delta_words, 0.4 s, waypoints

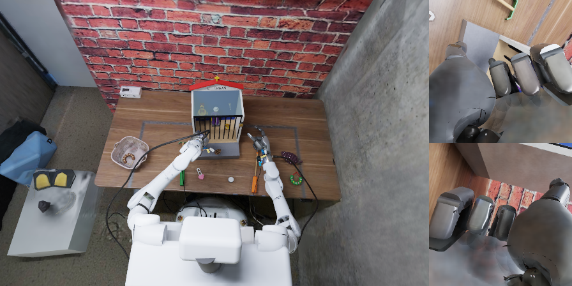R 248 1316 752, -77 -15 62, -49 -48 -73, 94, tips -33 -105 249, -34 -216 249, -3 -137 150, 18 -140 143, 34 -152 127. L -60 1310 637, -29 96 2, 19 4 98, 48, tips -49 137 239, -49 194 239, -19 146 142, 0 151 132, 19 159 122. Camera 1457, 2 89 46, 100 -2 0

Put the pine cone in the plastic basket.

Ri500500500 L right 99 down 43 away 4 tipaway 7 ccw 19 tipright 2 open 3t500500500i500500500
